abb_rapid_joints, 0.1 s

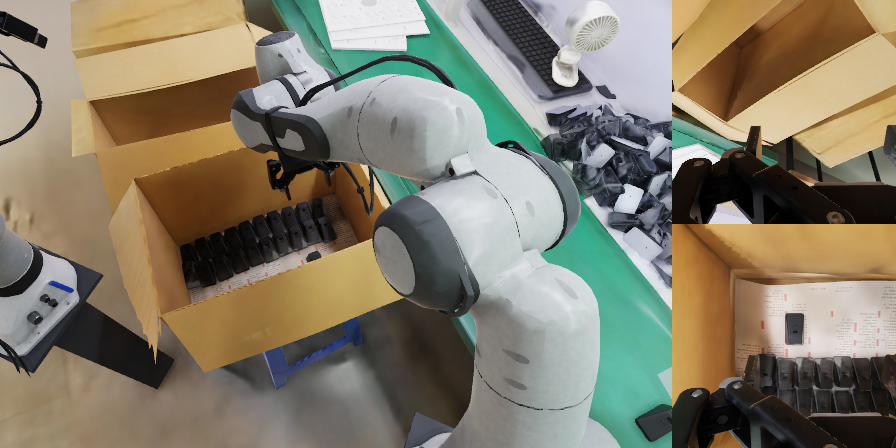R joints 36 33 16 -93 -8 108 11, 392 -8 135, -19 -21 -96, -71 71 -1, 88. L joints 2 -63 9 -161 5 126 7, 350 533 397, 49 1 -87, 0 100 1, 87. Camera -73 -268 962, 44 18 -88, 39 -92 0
T_ROB_R: MoveAbsJ [36.4,32.9,16.4,-92.7,-8.2,107.6,10.9], vmax, fine, tool0;
T_ROB_R: g_MoveTo 87.5;
T_ROB_L: MoveAbsJ [2.0,-63.5,8.8,-160.7,5.3,126.1,7.2], vmax, fine, tool0;
T_ROB_L: g_MoveTo 87.2;

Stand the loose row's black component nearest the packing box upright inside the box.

Stop;
